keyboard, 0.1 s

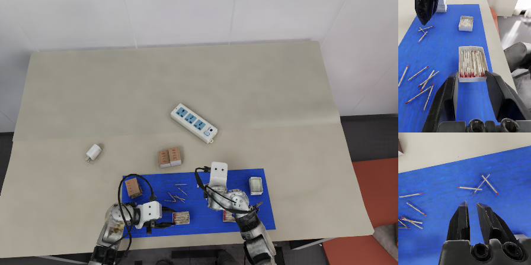R 52 969 274, -1 91 42, 99 6 -9, 11. L -72 965 182, 88 48 5, 6 -1 -100, 31. Camera 1020, 1 90 44, 100 -1 0

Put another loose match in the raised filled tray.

R> d2 f2 w2 k1 e3 L> x1
